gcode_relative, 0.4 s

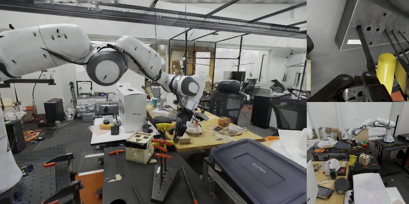R 675 -53 214, -41 4 -91, -54 -81 21, 25. Camera 168 -567 562, 56 80 -20, 82 -58 0

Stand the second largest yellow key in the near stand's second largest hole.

G91 G1 X-8.0 Y19.0 Z81.7 A-1.5 B-2.1 C-13.6 S24.8
